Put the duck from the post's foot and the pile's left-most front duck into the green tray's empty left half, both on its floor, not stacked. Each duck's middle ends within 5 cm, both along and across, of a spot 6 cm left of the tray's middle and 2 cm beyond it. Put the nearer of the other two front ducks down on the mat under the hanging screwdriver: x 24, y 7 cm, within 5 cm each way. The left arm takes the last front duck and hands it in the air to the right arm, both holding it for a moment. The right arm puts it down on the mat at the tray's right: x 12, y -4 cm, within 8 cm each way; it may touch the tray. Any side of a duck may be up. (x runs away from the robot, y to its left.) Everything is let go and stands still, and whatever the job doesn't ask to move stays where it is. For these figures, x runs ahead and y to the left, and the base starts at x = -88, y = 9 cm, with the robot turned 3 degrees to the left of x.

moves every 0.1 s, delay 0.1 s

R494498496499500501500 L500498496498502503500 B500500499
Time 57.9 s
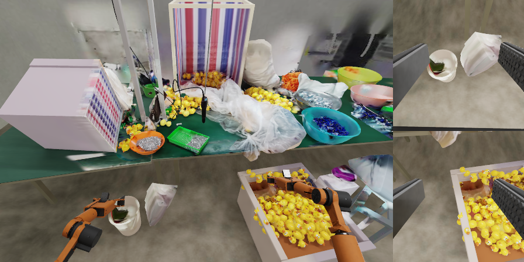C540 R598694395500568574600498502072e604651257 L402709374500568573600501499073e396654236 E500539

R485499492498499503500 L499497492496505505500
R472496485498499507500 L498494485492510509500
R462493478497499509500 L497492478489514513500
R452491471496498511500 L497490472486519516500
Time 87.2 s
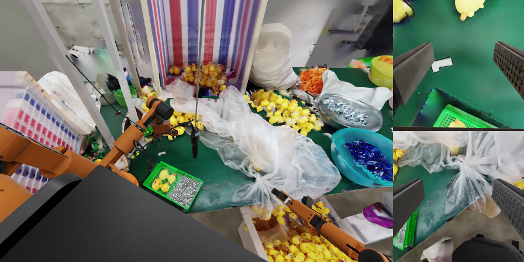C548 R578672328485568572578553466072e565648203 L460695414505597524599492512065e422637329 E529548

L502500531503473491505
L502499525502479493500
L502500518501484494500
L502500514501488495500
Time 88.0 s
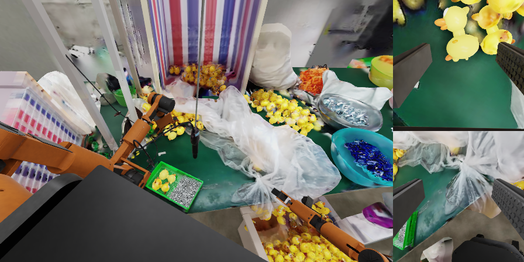C548 R578672328485568572578553466072e565648203 L460695429507595532580476554069e433634331 E529548

L499502501499498500500
L498504503499495501500
L496507506499488503490
L495510508498483504490
L497513509498487503487
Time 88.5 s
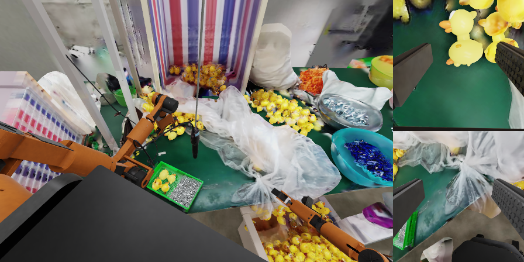C548 R578672328485568572578553466072e565648203 L459698431500595530573480566063e436632333 E529548

L497516509499490503494
L498518507500494502500
L499518506
L498515505
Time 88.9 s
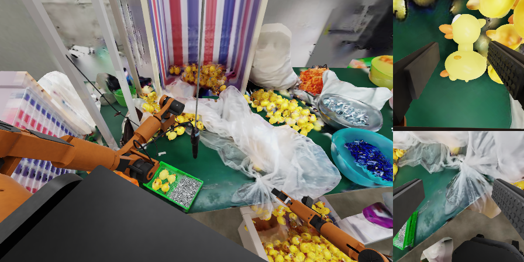C548 R578672328485568572578553466072e565648203 L458706434493596528564483575054e439629337 E529548

L499511505
L500506503500500500460
L500501501500500500460
L500500500500500500460
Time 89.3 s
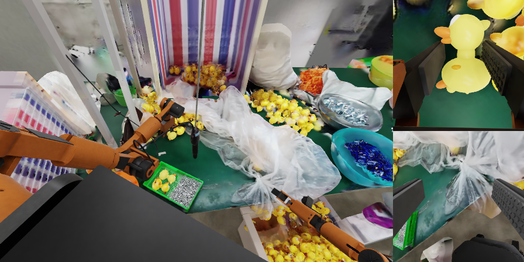C548 R578672328485568572578553466072e565648203 L458710436493596528564483575038e439628339 E529548

L500500499500500500467
L500500500500500500467
L500500500500500500467
L501496494
L502493488
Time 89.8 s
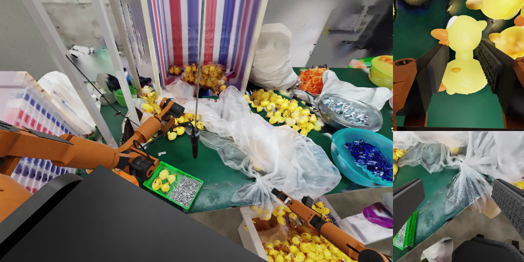C548 R578672328485568572578553466072e565648203 L458709435493596528564482575033e439628338 E529548

L505490478499504499490
L507487471498508499490
L510492472498518498490
L513497474497527497490
